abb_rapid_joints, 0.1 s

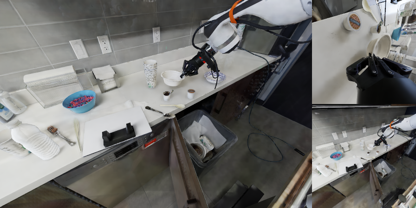R joints -24 38 14 -88 45 126 -15, 751 -22 94, 29 63 -72, 31 65 69, 7. Camera 245 466 451, 67 -37 -65, -52 -85 -5
MoveAbsJ [-24.0,37.7,14.4,-87.8,44.7,125.7,-15.4], vmax, fine, tool0;
g_MoveTo 7.4;

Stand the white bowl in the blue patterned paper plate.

MoveAbsJ [-25.0,33.6,13.5,-91.6,45.1,127.7,-12.5], vmax, fine, tool0;
g_MoveTo 7.5;
